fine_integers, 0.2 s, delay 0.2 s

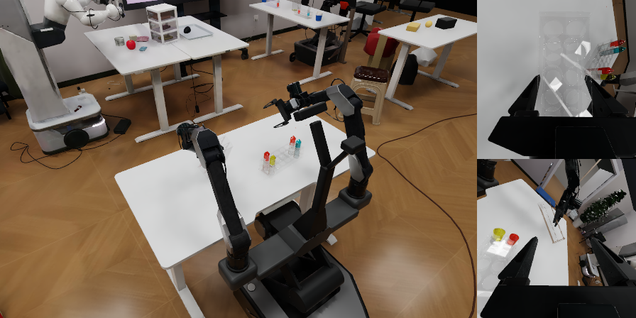R 380 -107 252, 4 99 -15, 73 7 68, 93. L 446 161 117, 15 -73 -66, -53 -62 57, 80. Camera -539 693 995, 64 -43 -64, -56 -83 0
37975,-10652,25160,-8603,-18749,-16481,9290,44618,16124,11726,22651,-5823,4659,7994

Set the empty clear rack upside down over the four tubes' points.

37974,-10660,25177,-8604,-18749,-16479,9359,43232,11577,14157,21643,-3089,2511,3877
